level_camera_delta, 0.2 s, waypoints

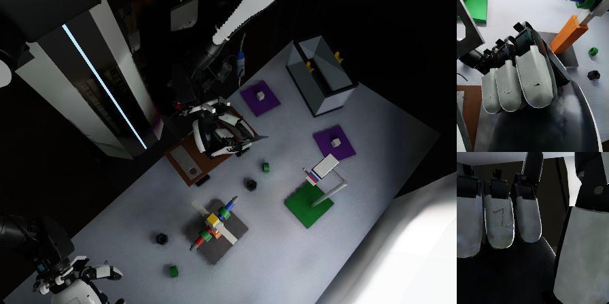R -269 783 -59, 75 63 19, -24 0 97, 42, tips 39 101 69, 40 35 74, 23 74 8, 39 72 -5, 53 72 -17. L 58 702 307, 92 40 2, -19 47 -86, 2, tips 32 -87 67, 31 -58 69, 19 -74 9, 32 -73 -5, 47 -73 -20. Camera 857, 0 93 36, 100 0 0

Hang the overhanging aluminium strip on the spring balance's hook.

R500500500500499500506t500498500 L520500490486486500498t500499500i500501500
